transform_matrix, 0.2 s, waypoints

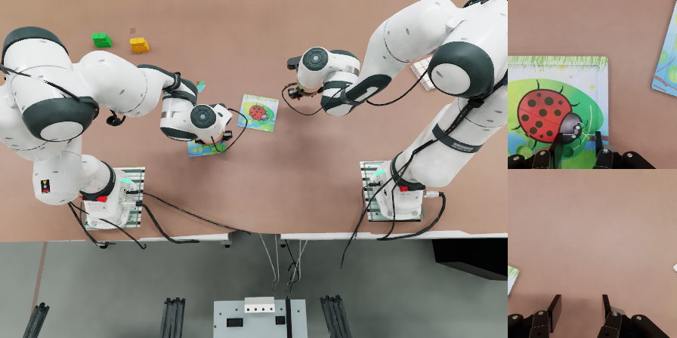R 330 -214 70, 24 -8 -97, 14 -98 11, 49. L 172 139 23, 20 1 -98, 11 -99 1, 39. Camera -300 -1 1165, 30 0 -96, -3 -100 -1
right matrix: 0.962 0.136 0.238 0.330 0.159 -0.984 -0.077 -0.214 0.224 0.112 -0.968 0.070; gripper: 0.049
left matrix: 0.973 0.115 0.201 0.172 0.114 -0.993 0.014 0.139 0.201 0.009 -0.980 0.023; gripper: 0.039

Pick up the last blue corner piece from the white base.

right matrix: 0.912 0.381 0.155 0.365 0.391 -0.920 -0.039 -0.295 0.128 0.096 -0.987 0.072
left matrix: 0.972 0.121 0.203 0.168 0.121 -0.993 0.017 0.136 0.203 0.008 -0.979 0.021; gripper: 0.028
